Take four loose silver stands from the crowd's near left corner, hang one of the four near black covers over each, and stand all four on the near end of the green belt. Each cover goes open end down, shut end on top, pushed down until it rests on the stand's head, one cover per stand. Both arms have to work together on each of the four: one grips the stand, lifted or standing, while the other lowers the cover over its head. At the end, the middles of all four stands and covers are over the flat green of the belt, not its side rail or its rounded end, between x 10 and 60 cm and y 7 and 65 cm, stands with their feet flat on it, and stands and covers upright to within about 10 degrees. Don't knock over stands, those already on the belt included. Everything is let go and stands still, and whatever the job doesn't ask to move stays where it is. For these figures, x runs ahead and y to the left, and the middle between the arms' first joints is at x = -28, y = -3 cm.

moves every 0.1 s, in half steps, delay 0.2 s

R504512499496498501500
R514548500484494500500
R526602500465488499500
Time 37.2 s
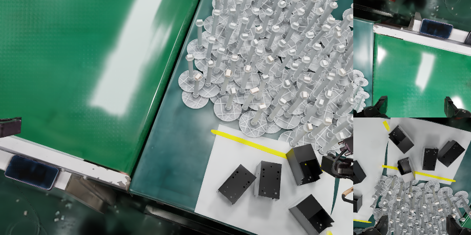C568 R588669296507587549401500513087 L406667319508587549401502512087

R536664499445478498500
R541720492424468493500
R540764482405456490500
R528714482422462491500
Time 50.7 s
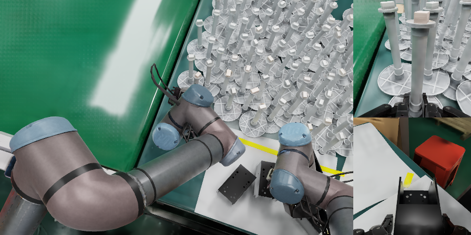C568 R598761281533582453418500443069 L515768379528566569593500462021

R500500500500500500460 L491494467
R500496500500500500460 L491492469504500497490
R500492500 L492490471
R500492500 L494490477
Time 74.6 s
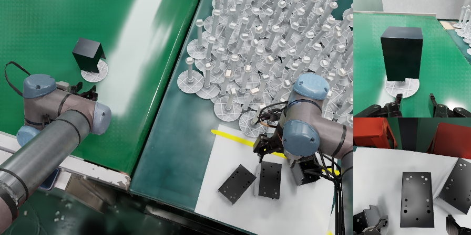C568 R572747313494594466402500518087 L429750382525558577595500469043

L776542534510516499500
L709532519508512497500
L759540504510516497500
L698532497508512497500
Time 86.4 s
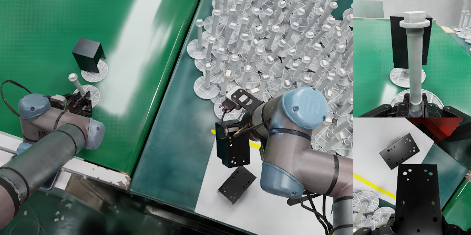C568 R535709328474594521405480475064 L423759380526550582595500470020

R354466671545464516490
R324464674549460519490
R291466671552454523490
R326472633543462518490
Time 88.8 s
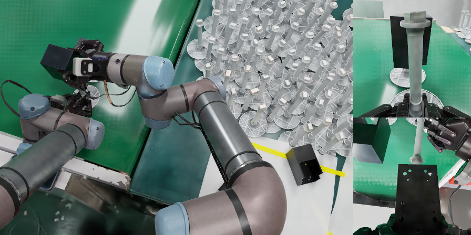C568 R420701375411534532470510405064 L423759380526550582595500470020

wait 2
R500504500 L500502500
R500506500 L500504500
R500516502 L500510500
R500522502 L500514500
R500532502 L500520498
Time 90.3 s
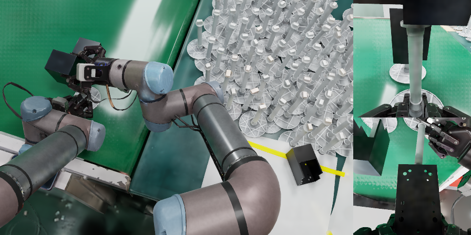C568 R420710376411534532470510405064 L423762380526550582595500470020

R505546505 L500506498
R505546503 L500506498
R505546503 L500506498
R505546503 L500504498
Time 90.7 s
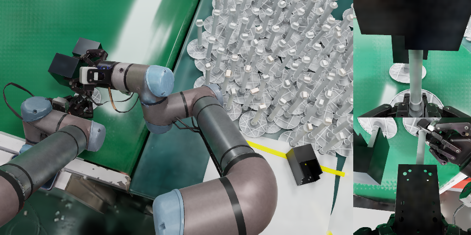C568 R420715377411534532470510405064 L423763380526550583595500470020

R505546505 L500504498
R505548505
R505548505
R505546505
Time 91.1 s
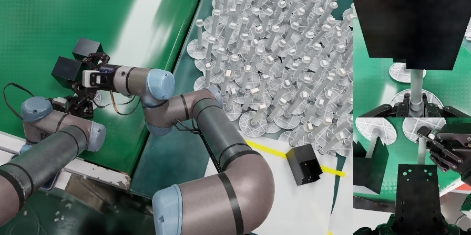C568 R421721377411534532470510405064 L423763380526550583595500470020

R503546506
R503546506
R503546506
R503542506
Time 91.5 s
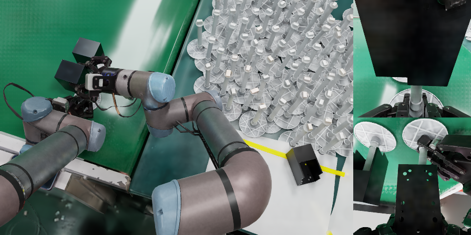C568 R421726378412534532470510405064 L423763380526550583595500470020

R505540505
R505534505
R505530503
R503522504
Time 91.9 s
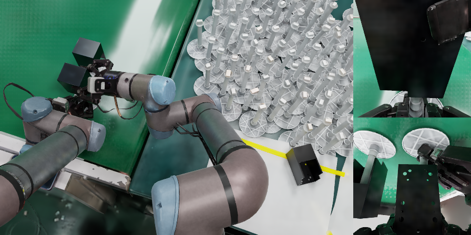C568 R421732379412534532470510405064 L423763380526550583595500470020

R502516502
R502510502
R502506502
R502504500
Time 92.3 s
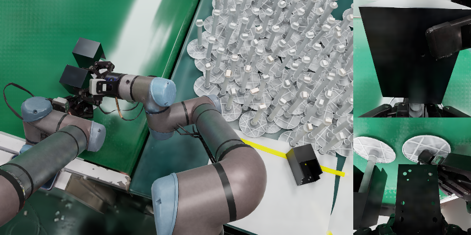C568 R422735379412534532470510405064 L423763380526550583595500470020

hold
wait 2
L500502498500500500523
L500500498500500500523
R500500498498500498490 L499500494498500500523
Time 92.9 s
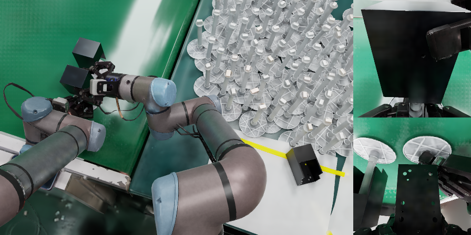C568 R422735379411534532470510405064 L423763380526550582595500470020

R498500498496500501490 L497498490496500501523
R497498496492500501490 L495496482494500501519
R497498496488500504490 L493494477490500501500
R497498494486500504490 L492492471488500504500
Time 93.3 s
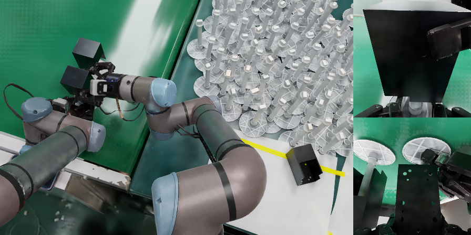C568 R422736379412535531470510405064 L422764379526551582595500470042

R497498492486500504490 L489492465486500504500
R497496494488500504490 L490490471490498503500
R497496494488500504490 L492490475494498501500
R497496496492500503524 L492488475
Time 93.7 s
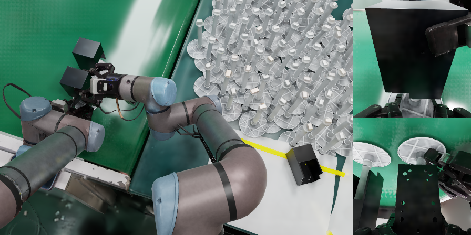C568 R422736378411535529470504405064 L421764375525556579595500469043

R500496498496500503524 L494484473498500500500
R500496500498500502524 L491482469
R500496500500500500524 L491480467
R500496502500500500522 L493480465
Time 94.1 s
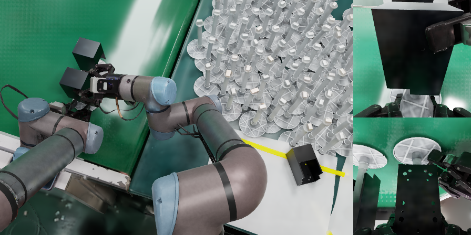C568 R421736377411535528470500405064 L420763372524558578595500470043

R500496502500500500507 L494480462498500500500
L498480462
R500496502 L502478461
R500492500 L506478461
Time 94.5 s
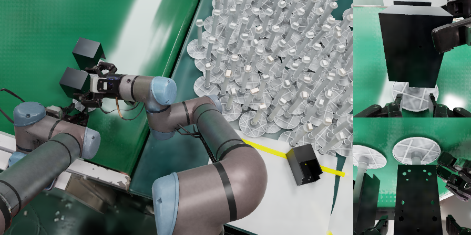C568 R421736377411535528470499405087 L419762367524559577595500470043

R502490500 L508478460
R506484497 L510478460
R510478497 L511478462
R509482495 L508482471
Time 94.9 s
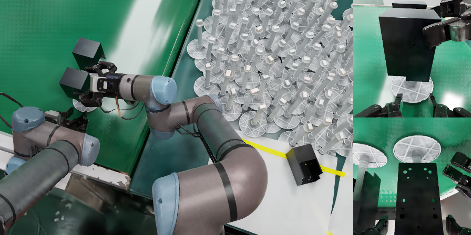C568 R421735378411535528470500405087 L419760362524560577595500470043

R509480495 L508482474
R511478494 L508484474
R509478495 L507484477
R511474494 L509480476
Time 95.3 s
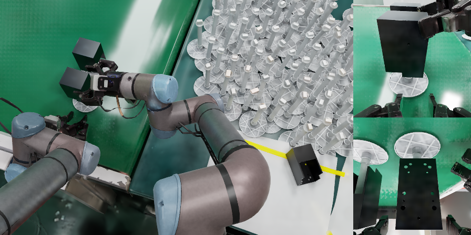C568 R422732377411535528470500405087 L420758358524560577595500470043

R513470494 L509476476
R515466494 L507468479
R517464493 L507462481
R515464494 L506460485
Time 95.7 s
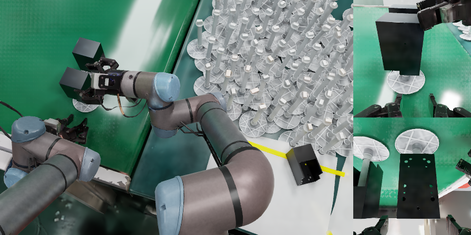C568 R424729377411535528470500405087 L421756355524560577595500470043

R515468494 L506458487
R511476494 L505466491
R508484497 L503472495
R506490497 L504480497
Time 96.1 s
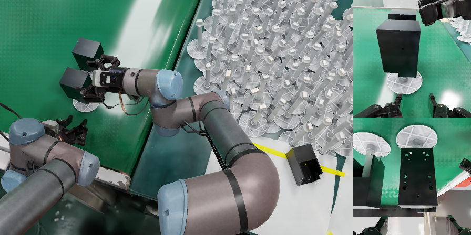C568 R426724376411535528470500405087 L421753353524560577595500470043

R504496497 L502484502
L503488504
L503490504
L503492504
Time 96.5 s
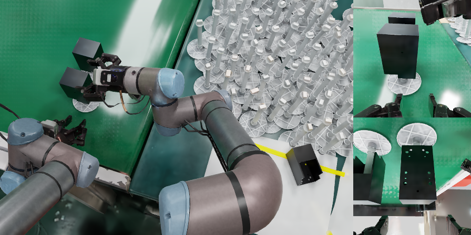C568 R426722376411535528470500405087 L422751352524560577595500470043

L503492504
L503494504
L502494502
hold
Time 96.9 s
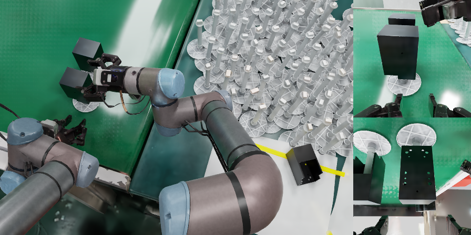C568 R427722376411535528470500405087 L422750352524559577595500470043

hold
hold
hold
hold
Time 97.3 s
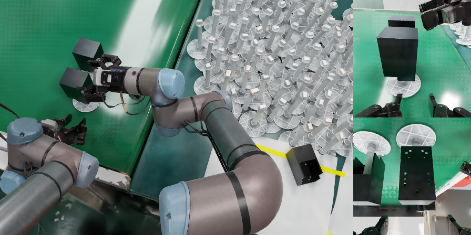C568 R427723376411535528470499405087 L422749352524559577595500470043

hold
R505500503498502500500
R518502511493506497500
R542508522483512496500
R572514536473520492500
R604520545460530490500
R635528551447538486500
R667536548437546483500
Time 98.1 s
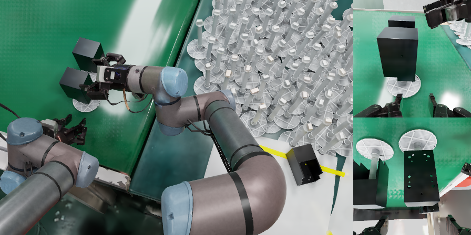C568 R431723378412538530466495406087 L422749352524559577595500470043

R694542540429552482500
R720550524420558481500
R739554501414562480500
R753558475408566479500
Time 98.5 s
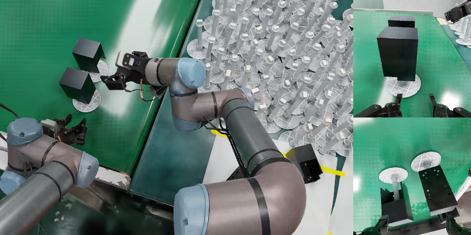C568 R449727384421551534449475418087 L422749352524559577595500470043

R696546469429552484500
R698546444427552483500
R702544419425554483500
R716544389416558482500
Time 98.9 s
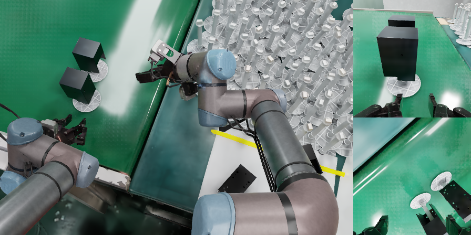C568 R477733384434569531429456446087 L422749352524559577595500470043

R724542358410562481500
R672530379429548486500
R664524362429546486500
R651518348429546486500
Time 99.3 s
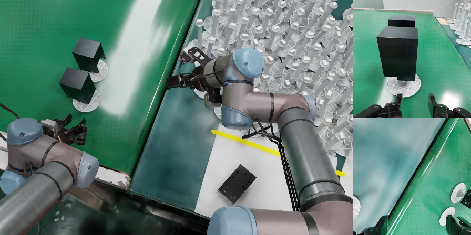C568 R502739372446582520416449480087 L422749352524559577595500470043

R650512328425546487500
R642506315425546487500
R628498313427542487500
R607492324434538490500
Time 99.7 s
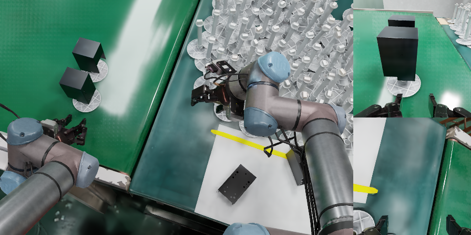C568 R521741355453588504413453511087 L422749352524559577595500470043

R586488344442532490500
R564488371454526493500
R544490404467518495500
R527494437479512497500
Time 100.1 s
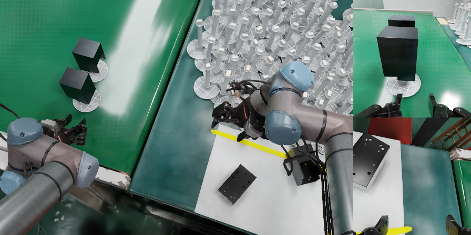C568 R535740334456589487415464537087 L422749352524559577595500470043

R515496463488506498500
R507498481494504499500
R504500489
R503500493
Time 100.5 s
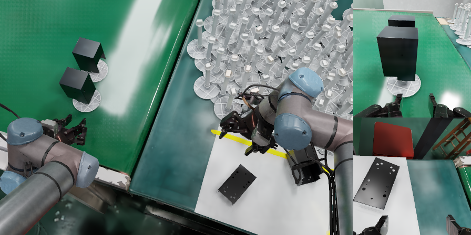C568 R539739325457588480417470546087 L422749352524559577595500470043

R501500496
hold
hold
R515514480484506498500
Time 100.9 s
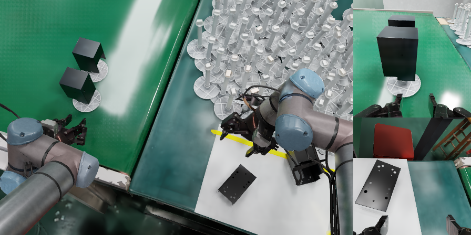C568 R540739324457588480417470547087 L422749352524559577595500470043

R549538436452522493500
R579556391421536487500
R586556382413538487500
R567542405430530488500
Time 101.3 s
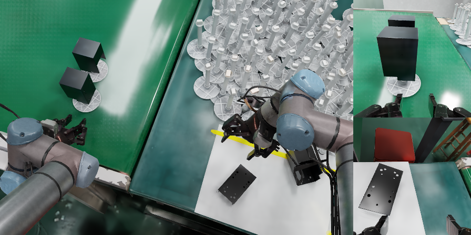C568 R542741321457587474418475552087 L422749352524559577595500470043

R543524437454520493500
R523512466475510496500
R512506484488506498500
R505502493494502499500
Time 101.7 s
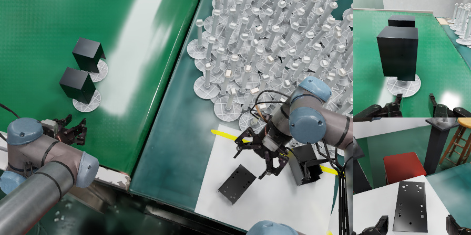C568 R550746309456578455426497567087 L422749352524559577595500470043

hold
hold
hold
hold
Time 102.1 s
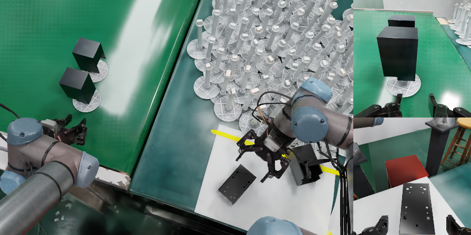C568 R551747307456576453427500568087 L422749352524559577595500470043

hold
L518500513502504500500
L568500547504510499500
L645504592506522499500
L738512630508534497500
L711512614506530497500
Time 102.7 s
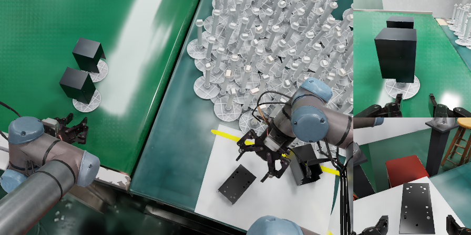C568 R551747308456576452427500568087 L424749354525558577595500469043

L777524625508538497500
L713522588506528497500
L774538591507536495500
L712534564506528497500
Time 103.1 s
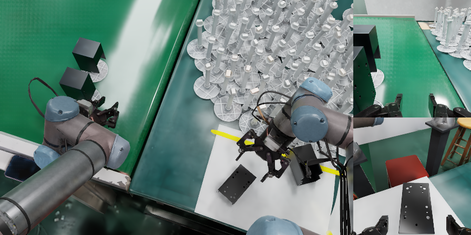C568 R551747308456576453427500568087 L451750369536556575590500457043

L770550561507534495500
L706542542506526497500
L746554534506530497500
L748560522506530497500
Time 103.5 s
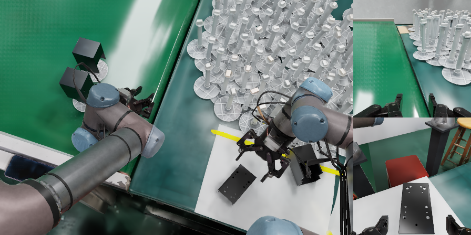C568 R551747308456576453427500568087 L479754378546553571584500445043

L696550511504524497500
L662544504504520497500
L603530499502514498500
L562520497502508498500
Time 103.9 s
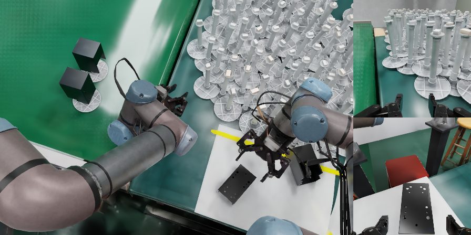C568 R551747308456576453427500568087 L507760382555551566577500436043

L534512497
L518508497
L510504499
L506504499
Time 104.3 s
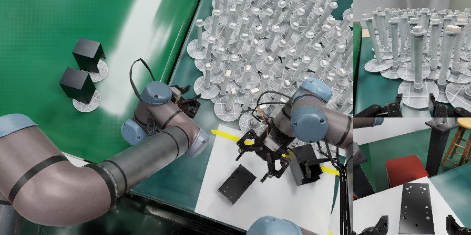C568 R551747308456576453427500568087 L516763382558550564574500433043

L504504499
L502502498
hold
hold
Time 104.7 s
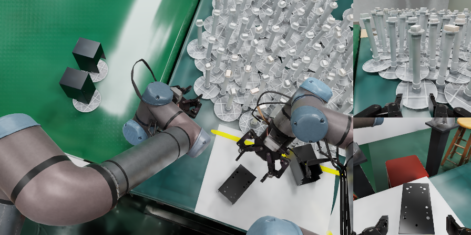C568 R551747308456576453427500568087 L517763382559549564574500433043

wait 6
L503500504
L505500507
L512506512
L519510517
L523518521
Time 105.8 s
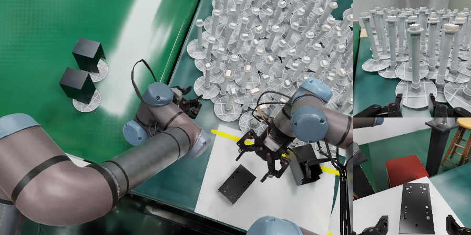C568 R551747308456576453427500568087 L517763382559549564574500433043

L526522524
R500504500 L530524526
R498508498 L530524526
R495518497 L532524528
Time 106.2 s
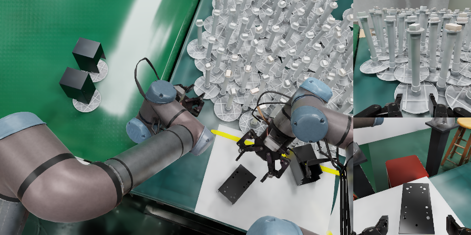C568 R551747308456576453427500568087 L520764384559549564574500433043

R493526493 L532522528
R492534489 L533520530
R490538487 L531520530
R488540488 L531516532
